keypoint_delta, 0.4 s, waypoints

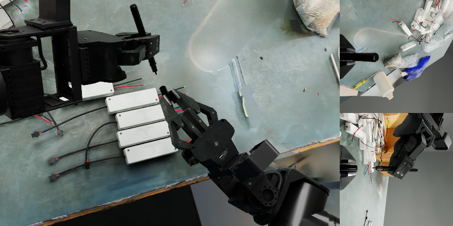R 167 579 171, -67 3 74, 74 0 67, 12. L 112 511 239, 81 39 44, 57 -69 -44, 12. Camera 719, 27 93 24, 96 -28 0

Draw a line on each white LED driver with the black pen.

R478489523496549484476552470 L477489486472534523481509516
